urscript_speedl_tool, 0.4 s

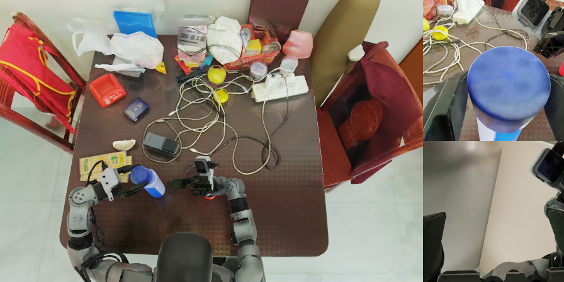R -84 848 185, -66 -74 -13, -75 63 20, 81. L -205 873 219, 85 25 45, 47 -1 -88, 53. Camera 1108, 0 94 35, 100 0 0

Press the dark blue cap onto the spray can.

speedl(in_tool([0.000, 0.000, 0.000, 0.00, 0.00, 0.00]), a=5) # right
rq_move(1) # right
speedl(in_tool([0.003, 0.001, 0.013, 0.00, 0.00, 0.00]), a=5) # left
rq_move(216) # left
